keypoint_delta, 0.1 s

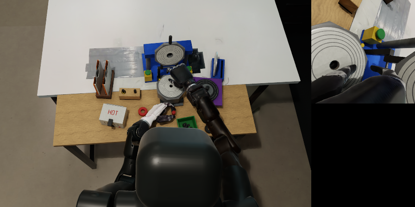R 71 1085 607, -49 80 36, -35 -55 76, 24, tips -19 85 181, -20 128 191, -27 87 128, -44 92 126, -64 97 121. L 99 1149 447, 87 50 -3, 9 -9 99, 28, tips -2 102 163, -4 154 169, 13 111 115, 30 104 112, 46 110 111. Camera 1180, 1 92 40, 100 -1 0

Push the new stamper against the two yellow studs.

R500505499505506492499499504i500499500 L493496500500499510500500496t500500500i500500500
